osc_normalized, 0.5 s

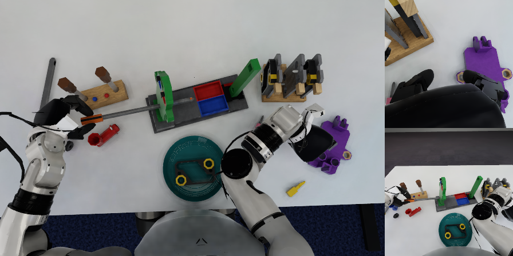R 269 -311 56, 43 -34 -83, -55 -84 6, 49, tips -14 52 126, -16 111 124, -48 41 56. L 302 263 101, 9 -50 -86, 98 22 -3, 17, tips 7 64 122, 9 90 129, 47 35 55. Camera 155 15 692, 20 -1 -98, -3 -100 1

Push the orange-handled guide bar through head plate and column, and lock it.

[0.000, 0.000, 0.000, 0.000, 0.000, 0.000, 0.02, 0.000, 0.000, 0.000, 0.001, -0.006, 0.000, 0.000, 0.000, 0.000, 0.019, -0.076, -0.014, 0.000, 0.000, 0.000, 1.00, 0.000, 0.000, 0.000, 0.000, 0.000, 0.000, 0.000, 0.000, 0.000]
